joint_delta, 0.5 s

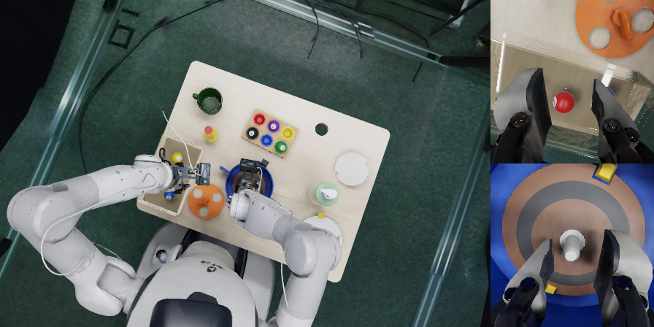R joints -156 95 123 -104 94 32 -6, 376 -16 29, 30 6 -95, 17 -98 0, 34. L joints 126 59 -101 -126 -6 -16 -11, 325 183 169, 11 -33 -94, -95 -31 0, 34. Camera 334 -13 1535, 8 3 -100, 34 -94 0

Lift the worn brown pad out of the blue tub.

R496501499504500499499466 L500500500500500500500501
